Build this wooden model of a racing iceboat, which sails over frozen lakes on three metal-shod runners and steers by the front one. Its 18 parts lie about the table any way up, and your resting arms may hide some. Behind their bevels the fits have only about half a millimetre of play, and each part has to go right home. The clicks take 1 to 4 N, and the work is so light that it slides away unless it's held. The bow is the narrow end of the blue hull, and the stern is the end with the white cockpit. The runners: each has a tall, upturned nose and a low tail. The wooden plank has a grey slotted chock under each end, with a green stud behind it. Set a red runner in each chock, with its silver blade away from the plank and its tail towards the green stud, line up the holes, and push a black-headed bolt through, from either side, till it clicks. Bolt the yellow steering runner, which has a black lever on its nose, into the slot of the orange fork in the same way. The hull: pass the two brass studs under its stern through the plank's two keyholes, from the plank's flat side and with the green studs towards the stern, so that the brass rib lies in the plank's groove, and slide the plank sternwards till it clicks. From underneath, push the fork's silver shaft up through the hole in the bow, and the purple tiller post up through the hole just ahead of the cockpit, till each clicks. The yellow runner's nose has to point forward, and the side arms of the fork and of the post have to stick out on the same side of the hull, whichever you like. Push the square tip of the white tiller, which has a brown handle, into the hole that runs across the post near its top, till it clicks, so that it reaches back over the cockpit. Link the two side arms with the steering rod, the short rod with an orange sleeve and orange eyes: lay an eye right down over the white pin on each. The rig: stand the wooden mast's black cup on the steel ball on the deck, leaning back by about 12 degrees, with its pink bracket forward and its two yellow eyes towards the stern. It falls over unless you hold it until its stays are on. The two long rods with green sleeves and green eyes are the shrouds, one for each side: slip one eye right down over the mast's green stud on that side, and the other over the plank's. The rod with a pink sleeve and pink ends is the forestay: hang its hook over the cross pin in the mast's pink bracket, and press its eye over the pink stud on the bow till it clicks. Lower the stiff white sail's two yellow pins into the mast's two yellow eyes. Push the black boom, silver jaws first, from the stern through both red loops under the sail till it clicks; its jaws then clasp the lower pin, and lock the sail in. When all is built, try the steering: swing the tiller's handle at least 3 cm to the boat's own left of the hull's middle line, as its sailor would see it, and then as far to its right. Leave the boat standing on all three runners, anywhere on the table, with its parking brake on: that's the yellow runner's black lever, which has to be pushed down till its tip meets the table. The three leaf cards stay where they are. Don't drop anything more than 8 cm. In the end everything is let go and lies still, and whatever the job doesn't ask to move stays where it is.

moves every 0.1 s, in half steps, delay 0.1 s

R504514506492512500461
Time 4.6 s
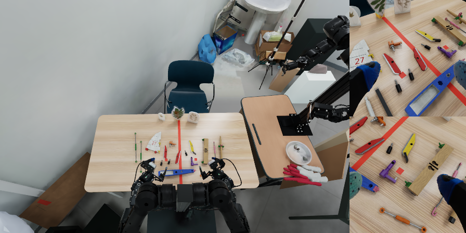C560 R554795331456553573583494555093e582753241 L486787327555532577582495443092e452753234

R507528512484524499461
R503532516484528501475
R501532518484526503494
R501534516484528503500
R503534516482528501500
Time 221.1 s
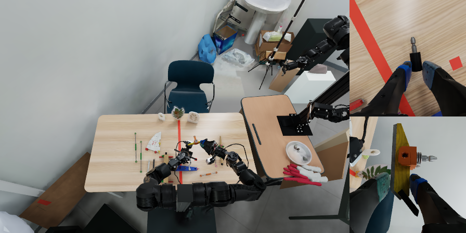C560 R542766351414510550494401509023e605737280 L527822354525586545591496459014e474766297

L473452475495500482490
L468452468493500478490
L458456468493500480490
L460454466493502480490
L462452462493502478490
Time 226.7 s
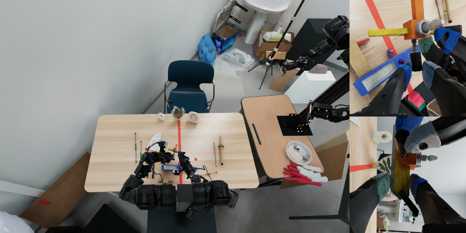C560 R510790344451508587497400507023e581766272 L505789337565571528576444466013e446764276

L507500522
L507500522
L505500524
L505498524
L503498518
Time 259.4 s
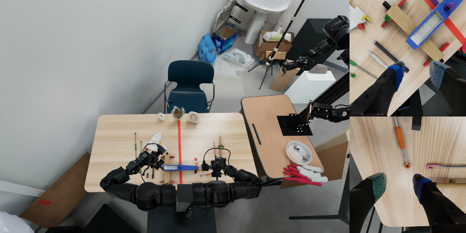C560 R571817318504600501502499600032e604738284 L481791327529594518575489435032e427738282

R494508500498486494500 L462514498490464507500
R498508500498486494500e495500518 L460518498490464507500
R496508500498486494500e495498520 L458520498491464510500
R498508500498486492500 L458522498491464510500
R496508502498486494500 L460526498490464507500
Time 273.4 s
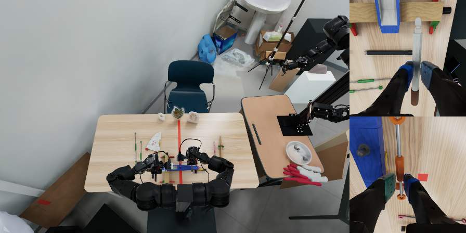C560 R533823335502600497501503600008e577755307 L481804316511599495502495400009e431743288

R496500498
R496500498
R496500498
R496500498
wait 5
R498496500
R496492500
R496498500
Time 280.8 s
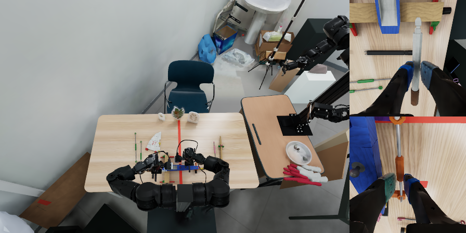C560 R531827335510600498500502600008e571757309 L481804316511599495502495400009e431743288

hold
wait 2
R500502500500498500514
R500502500500498500505
hold
hold
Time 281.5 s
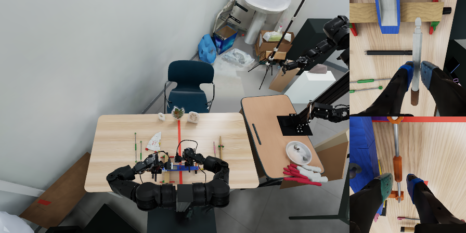C560 R531828335510599498500502600014e571757309 L481804316511599495502495400009e431743288

hold
hold
hold
R500470500 L502486500
R502440498 L506470502
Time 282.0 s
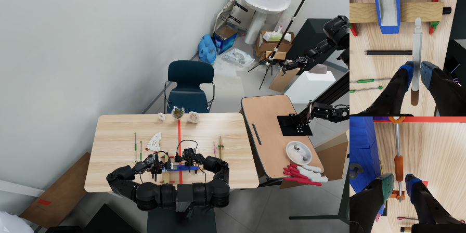C560 R531826334511599498499503600013e573756308 L481803315511599495502494400009e431743289

R502430502 L508466506
R516440493505504518500 L519466515
R531448480506508532500 L533466520
R544462472506508534500 L543468524
R536470470506506536500 L543472526e525490549
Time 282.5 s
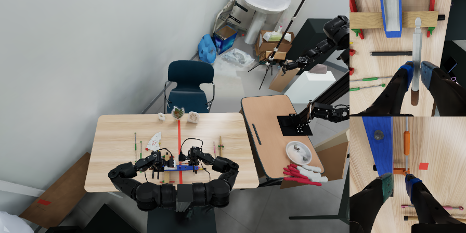C560 R535812331493600501502499600013e586750303 L488795318511599494501494400009e434743295

R533476474506502536500 L541486528e529488550
R535480478506502534500 L538498530
R533486480504502534535 L531522524502498500492
R533490484502500534535e542446456 L521538521
R531494488502498534522e532452468 L507550510
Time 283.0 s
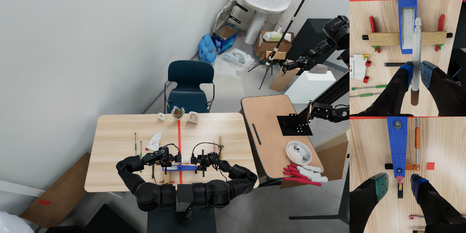C560 R541807325458591506503495600044e601741290 L497796325512599498502497400009e441744303

R533502490502498532500 L502554506
R530510492498498532500 L496558502
R528516491496498532500 L494558500
R524520499496498532500 L492558498
R522524501494498532500 L490556497e509534476
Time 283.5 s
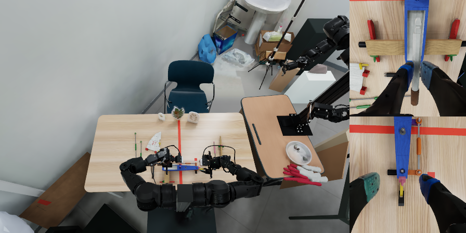C560 R547807325432573504500494600048e604738286 L497809327512599498502497400009e444749302

R514528505492498534500 L492554496e511538475
R512528507490498530500 L500546494
R508522508493500518500 L500532496
R499518512498500508500 L504514498
R490516507500500506500 L508506498
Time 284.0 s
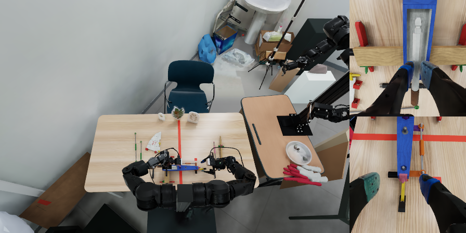C560 R548812325418556498498500600048e599745290 L496818326512599497503496400009e446754299

R488516505500500506500 L512502499
R490514503 L506502498e508512494
R492512506500500504500 L504502498e508512492
R490510505 L506502498
R492512506500500504500 L506502500
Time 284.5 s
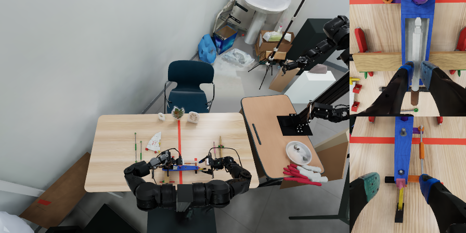C560 R545815326415553497498501600048e596749292 L499818326512599496502496400009e448756299

R494508504 L504502500
R498506504
hold
hold
hold
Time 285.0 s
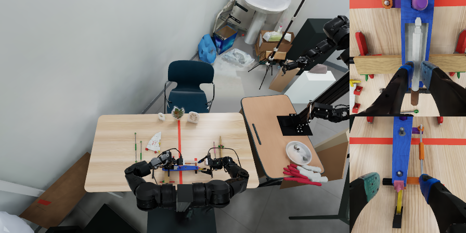C560 R544817326414551497498501600048e594751293 L499819326512599496502496400009e449756299

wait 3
R486508497500502502500
R474516497
R474516497
R482512497498504502500 L504500500
R486512499 L506500500502502498492
R486512499 L506498500
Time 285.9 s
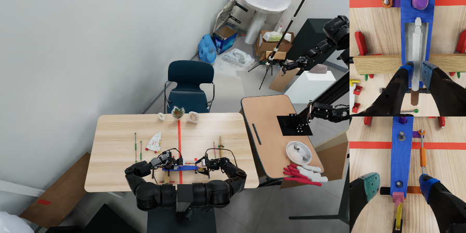C560 R539820326413550498498502600048e592753293 L500819326512599497501497400009e449756299

R486508499 L504498498502502498492
R488508499500504502500 L504498500
R490506499 L504498498
R490504501
R492504504
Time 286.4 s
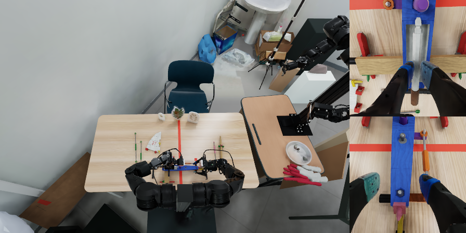C560 R536821325413549498499502600048e590755294 L500819326512599498501498400009e449757299

R494504502500502500460
R498502502498502500460
R500500502498502500466
R500500502500502500475
R500500502500502500475
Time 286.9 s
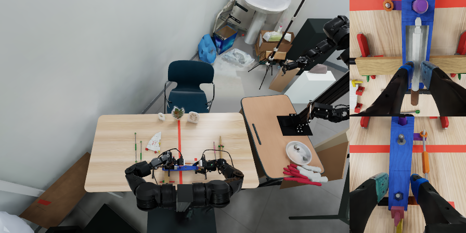C560 R535822325413549499499502600026e589755294 L500818326512599498501498400009e449757299

R500500502500502500475
hold
hold
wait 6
L502500500502502500492
L506500500
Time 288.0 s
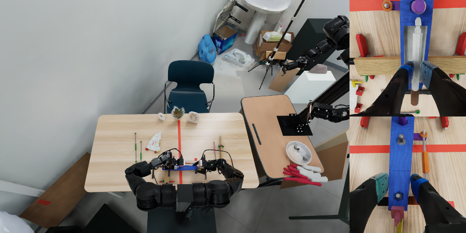C560 R535822326413549499500502600026e589755294 L501818326513599498501498400009e449757299

L506500502
L506502500
L506502500
L506502500500502500492
L512500501
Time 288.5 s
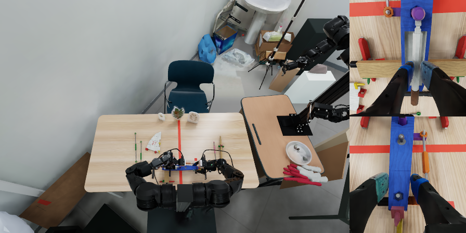C560 R535822326413549499500502600026e589755294 L502818326513599499500499400009e450757299

L516502499
L520502499
L520500499
L520500499
L520500497
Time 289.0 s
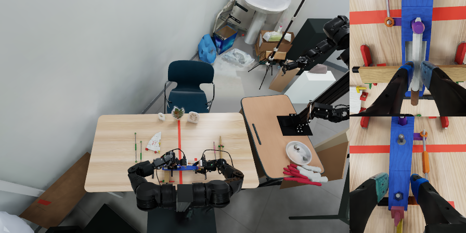C560 R535822326413549499500502600026e589755293 L505818327512599499499499400009e453758300

L520500497
L518500497
L516500497
L510500497
L504500498
L498500498
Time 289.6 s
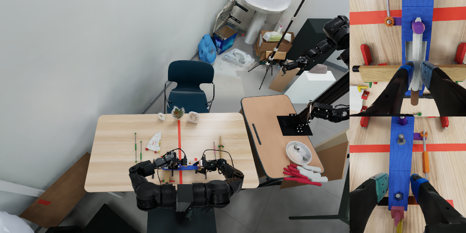C560 R536822326413549500501502600026e589755293 L506818327511599499499499400009e454758301

L496500498
hold
hold
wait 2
R500500500500500500520 L500500498500500500514
R500500500500500500520 L500500498500500500512
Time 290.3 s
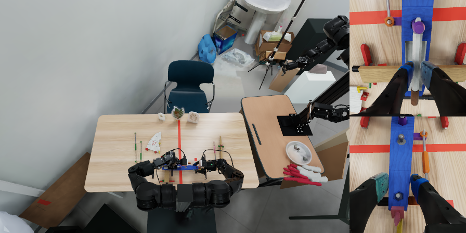C560 R535822326413550500501502600028e589755293 L505818327513599499500499400011e453758300

R500498500500500500516 L500502498500500500509
hold
hold
hold
hold
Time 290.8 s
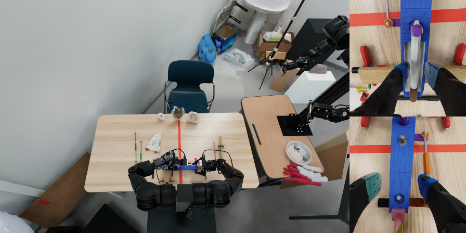C560 R535822325413550499500502600044e590755293 L506818326513599499499499400020e453758300

R528484503 L496496502
R554468503500504500500 L496488502
R564468503 L498486502
R547470513497514490500 L498480504
R535472522493526484500 L498472504
R529472522493530484500 L498466506
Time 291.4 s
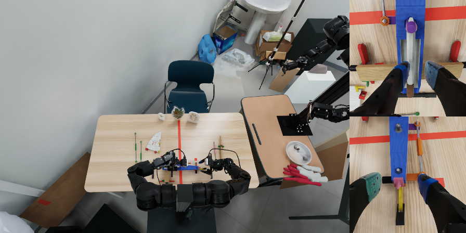C560 R547816328417556508512504599044e597748289 L505815325513599498499498400020e452757300

R529478516491528481500 L498466506
R529478516491528481500 L504472506502500494500
R529480520493528484500 L512478507500500492500
R529482520493528484500 L516488505501500490500e496490508
R529484520493528482500e516460497 L518494507503500490500e498492508
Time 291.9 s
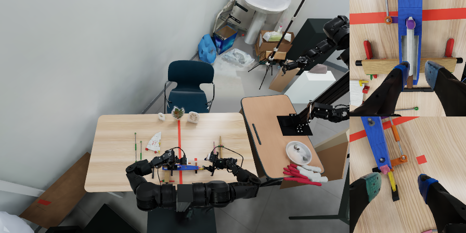C560 R554812333432570522539509592044e604740284 L507810326518598498499498400020e450756301

R531484520493528482500e514462499 L516498503500500492500
R531486518491528479500 L516500503501500490500
R529486520493528480500 L518502503501500490500
R529486520493528482500 L518504503501498490500
R531486524495530482500 L518504503501498490532
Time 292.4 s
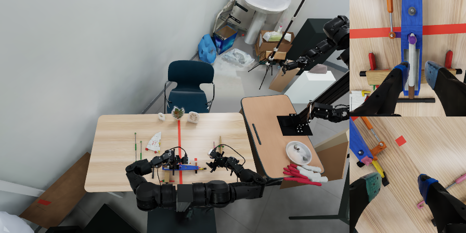C560 R562810338453583531563507577044e606733283 L511810326526596498499498400020e450755301

R531488526495530482500 L518502501501500490532
R529488524493530482500 L520502503501500490519
R529490524493530482500 L520502503501500490500
R527490525495528482500 L520504503501500490500
R527492525495528484500 L518504501501500490500
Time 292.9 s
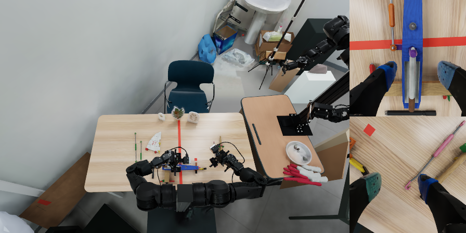C560 R572809343479592534582497557044e606733284 L516810326535594499499499400052e451756300

R523494525495528484500 L520502501501500490500
R527496525493530482500 L520502503501500490500
R527498525493530484500 L520502503501500490500
R529500526495530482500 L518504503499498490500
R531502526495530482500 L520504503499498490500
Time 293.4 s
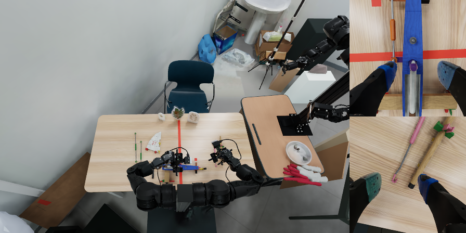C560 R579809348503595530593486534044e603737288 L521811326544590498500498400052e452758299

R529502524493530482500 L518504503501500490500
R531504524493530482500 L520502501501500490500
R529506524493530482500 L520504501501500490500
R529508520493528482500 L520508503500500492500
R525506517495524484500 L516512503
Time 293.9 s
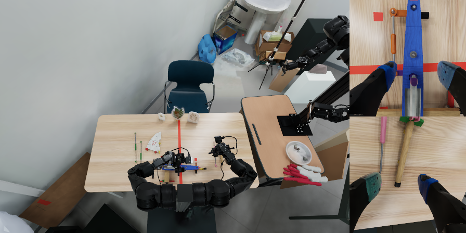C560 R587811354525595519596472510044e598742295 L526812327551586499500498400052e453759299

R521506515495518488500e477520521 L514512501500500498500
R512504509498510494500e485514511 L508508500
R508502508500510496500 L504508500
R510506505496510494500 L504508500
R512506509496512492500 L508510498
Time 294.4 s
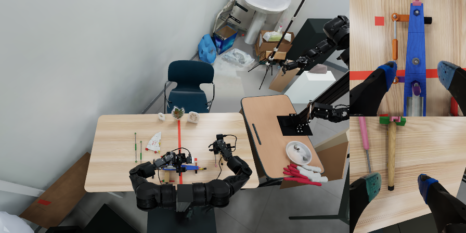C560 R591812356534593513594466500044e594745300 L527814327552585499501499400052e455760299

R511504511496512492500 L506512500
R514506509496512492500 L506512500
R510504509498508494500 L504508500
R504500504 L504504498
hold
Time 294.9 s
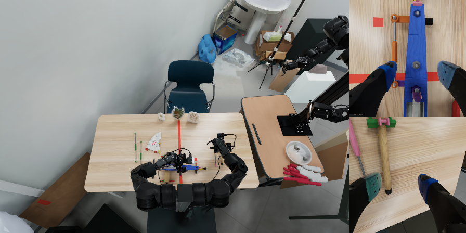C560 R593814357539592507592461493044e591746303 L528816327552585499501499400052e456761299

hold
hold
hold
hold
hold
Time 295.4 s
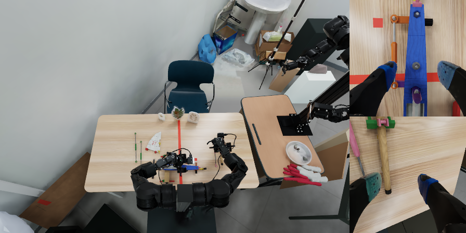C560 R593813357540591508592461493044e591746303 L529816327552585499500499400052e457761299

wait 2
L508512498
L514524497
L510520495
L506518498
L508518500500500502500
L508520496
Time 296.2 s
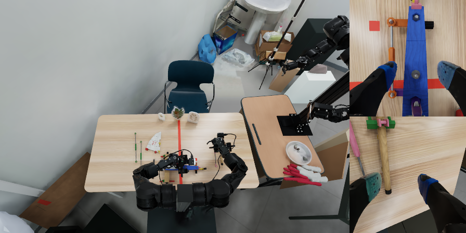C560 R593813357540591508592461493044e591746304 L531821327552585499499499400052e459762299

L506514498
L504512500
L506512502e514510493
L506514500e515512491
L504508500
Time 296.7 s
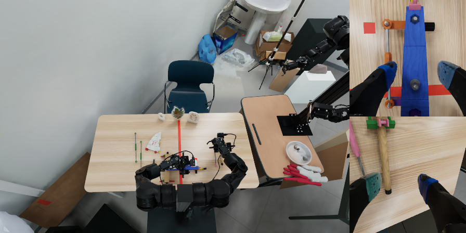C560 R593813357540591508592461493044e591746304 L533825326551586498499499400052e462764298

L504504502
L504504504
L502502504
hold
L500500502500500500460
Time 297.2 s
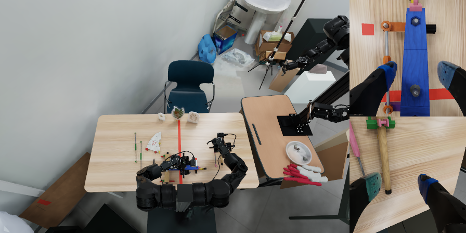C560 R593813357540591508592461493044e591746304 L534825326551586498499498400052e464765298

L500500502500500500460
L500498502502500500462
L500498502500500500471
L498498502500500500471
L500498502500500500471
